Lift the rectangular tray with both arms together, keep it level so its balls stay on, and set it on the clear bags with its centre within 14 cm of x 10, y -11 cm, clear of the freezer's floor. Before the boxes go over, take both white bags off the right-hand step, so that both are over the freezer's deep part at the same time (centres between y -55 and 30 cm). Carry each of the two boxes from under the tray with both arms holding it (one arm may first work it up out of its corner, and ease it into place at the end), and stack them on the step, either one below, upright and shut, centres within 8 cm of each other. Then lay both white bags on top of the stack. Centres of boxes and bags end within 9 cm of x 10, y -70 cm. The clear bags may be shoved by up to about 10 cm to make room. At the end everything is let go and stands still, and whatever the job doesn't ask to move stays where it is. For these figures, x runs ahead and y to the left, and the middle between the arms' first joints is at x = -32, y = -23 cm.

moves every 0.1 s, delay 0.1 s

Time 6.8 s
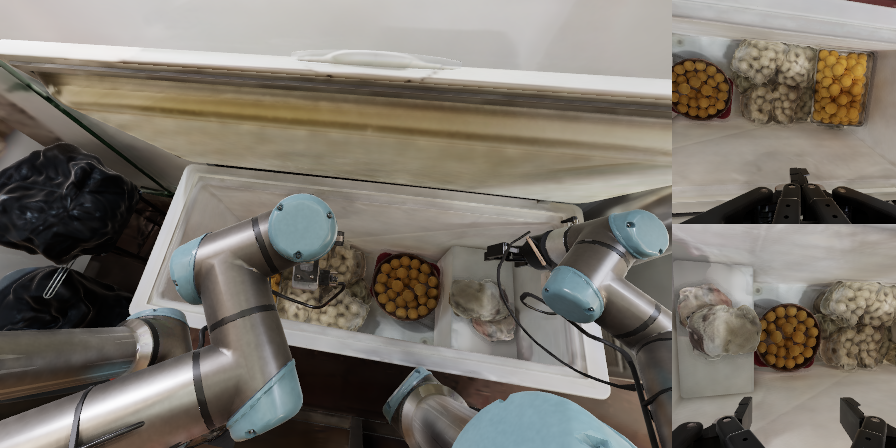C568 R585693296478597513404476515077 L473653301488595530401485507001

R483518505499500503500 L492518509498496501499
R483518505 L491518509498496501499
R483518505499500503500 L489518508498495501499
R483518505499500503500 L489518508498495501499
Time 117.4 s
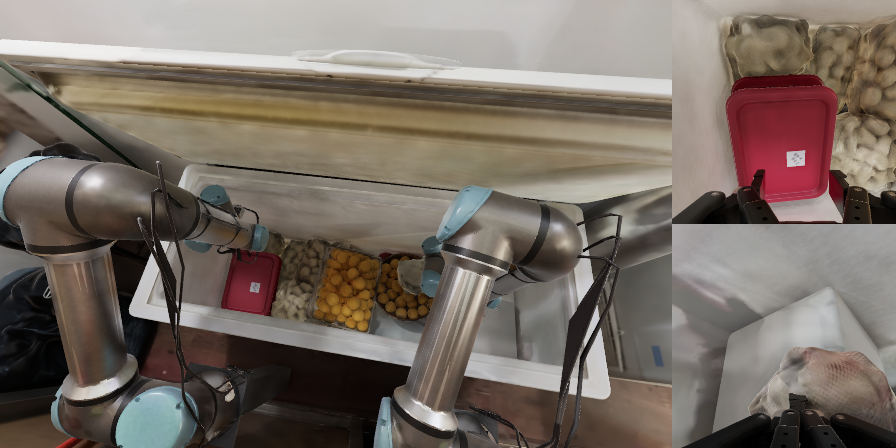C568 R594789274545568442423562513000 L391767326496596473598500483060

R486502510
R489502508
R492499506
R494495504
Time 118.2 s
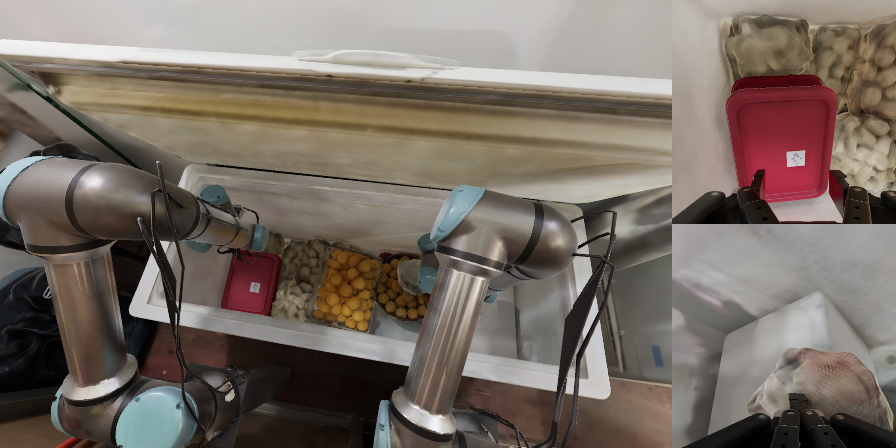C568 R591787276544569442422561513000 L391767326496596473598500483060

R491487511501498495540
R489491513502498494540
R487494516502497492540
R486496518502497492540
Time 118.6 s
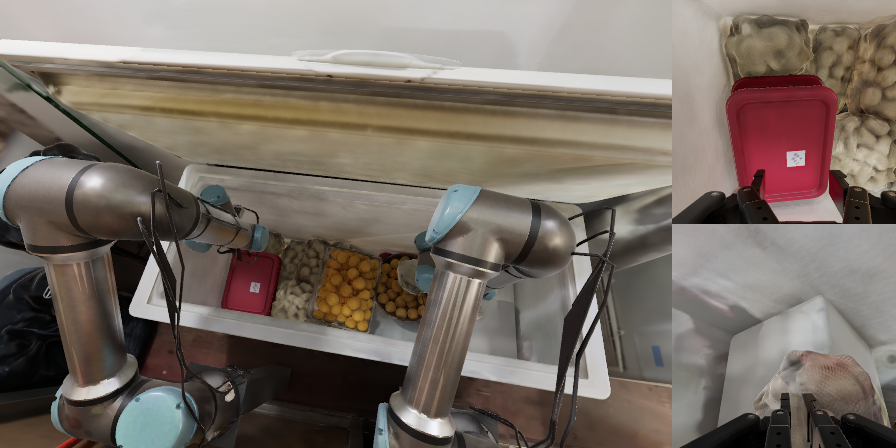C568 R589784278547568443424564513021 L391767326496596473598500483060

R485497519502497491536
R484497520502497491524
R484498519502496491524
R487498516501497492512
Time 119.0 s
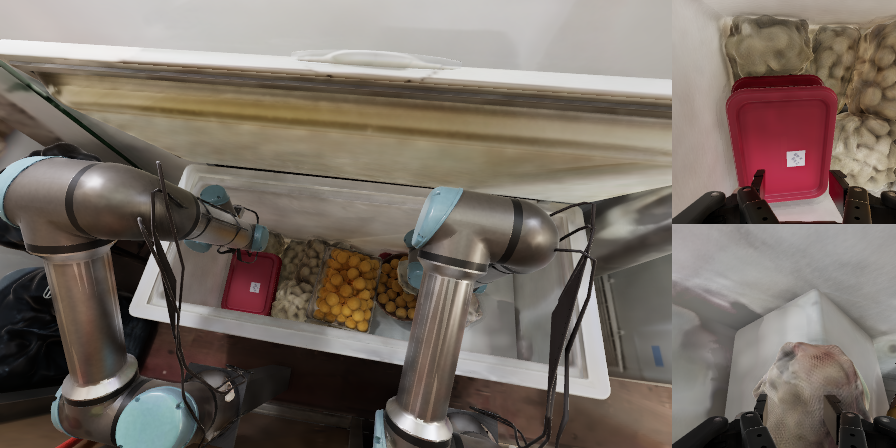C568 R585783282553565445428569512057 L391767326496596473598500483060

R486498516501497492500
R486498516501497492500
R486499516501497492500
R486499516501497492500
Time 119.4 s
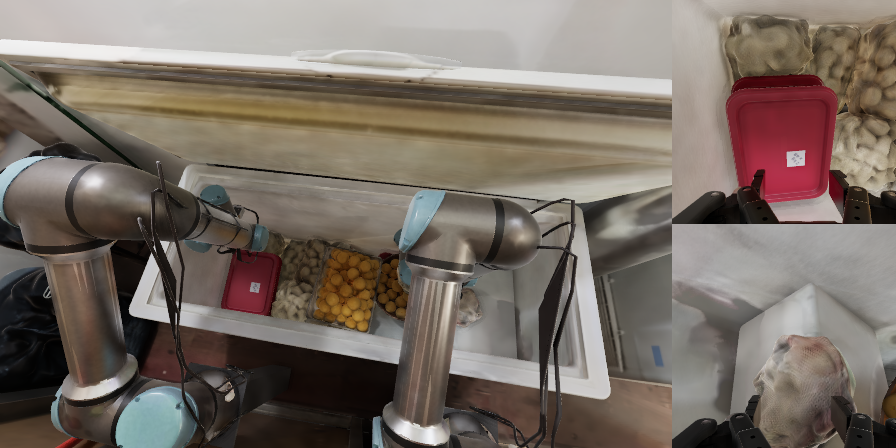C568 R582783286559562447433573511064 L391767326496596473598500483060

R486499516501497493500
R487499515501497493500
R489499513501498494500
R490499511501498495500
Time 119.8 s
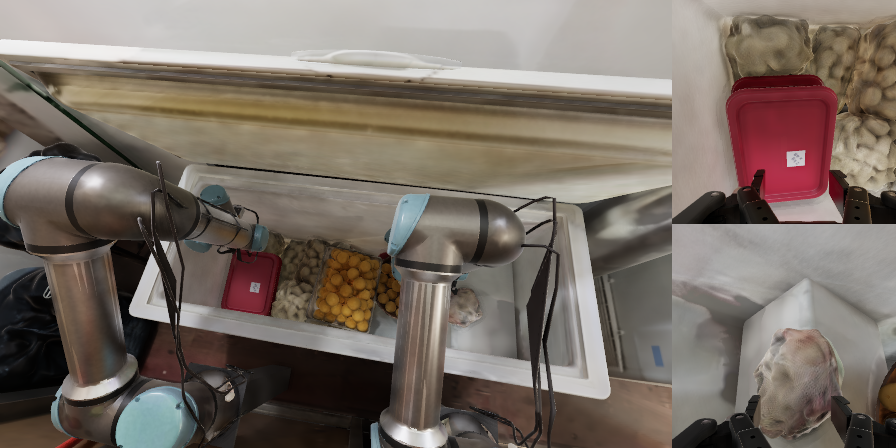C568 R579783290564558449437577510064 L391767326496596473598500483060

R491499510501498495500
R492499510501498495500
R492499509501498496500
R493499509501498496500
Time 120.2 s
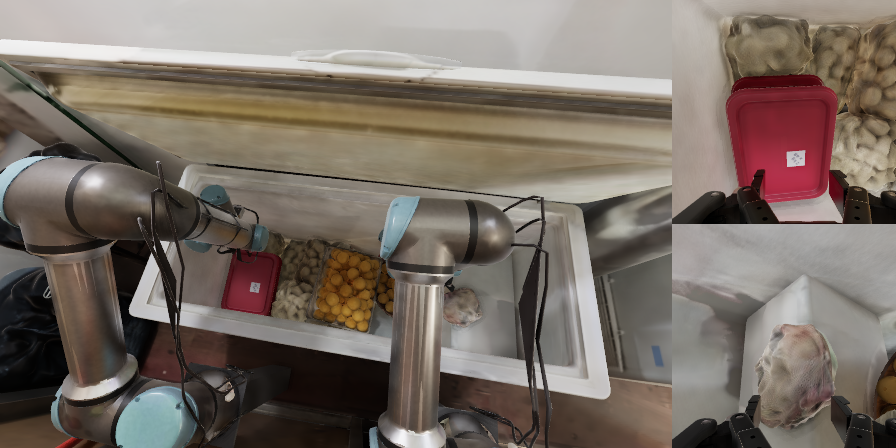C568 R577782292567556451441580510064 L391767326496596473598500483060

R493499508501498496500
R494499507501499497500
R494499506501499497500
R495499506
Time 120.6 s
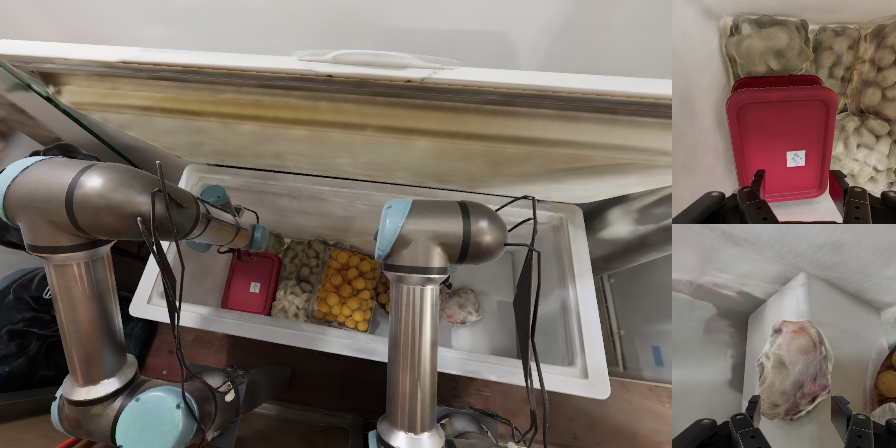C568 R576782294569554452443582510064 L391767326496596473598500483060

R495499505500499498500
R495499505
R496499504500499498500
R496500504
